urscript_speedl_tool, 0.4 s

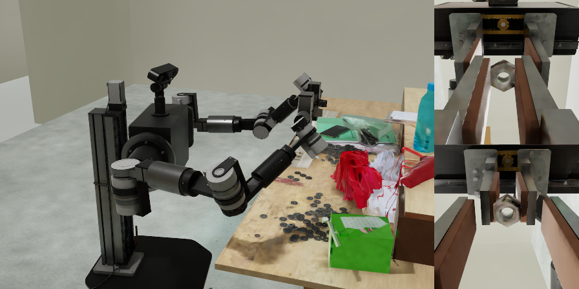R 334 492 1740, 27 9 96, -3 100 -8, 30. L 343 494 1763, -27 -9 -96, 3 -100 8, 11. Base. Head -18 22. Camera 802, 0 34 94, 100 0 0

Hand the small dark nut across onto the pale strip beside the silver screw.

speedl(in_tool([-0.003, -0.019, -0.025, 0.00, -0.01, 0.01]), a=5) # right
rq_move(112) # right
speedl(in_tool([0.000, 0.000, 0.000, 0.00, 0.00, 0.00]), a=5) # left
rq_move(236) # left
set_base([0.000, 0.000, 0.004])
set_head([0.00, 0.00])
